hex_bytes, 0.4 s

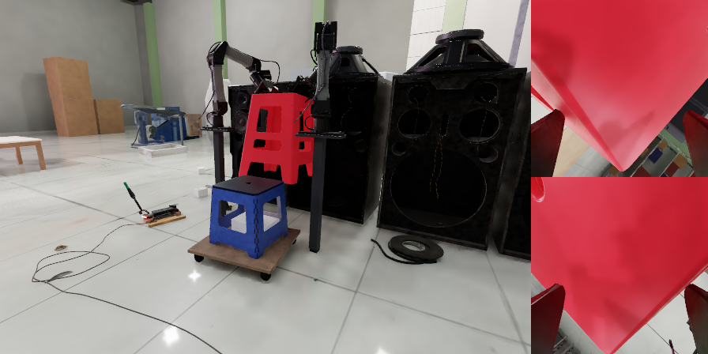R 184 -74 1490, -61 75 26, 74 66 -14, 87. L -1 -68 1604, 48 68 -55, 56 -72 -41, 87. Camera 684, 0 24 97, 100 0 0

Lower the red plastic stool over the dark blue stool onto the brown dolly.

83D6E07167F47DB83300080F93472C8227D27C3000
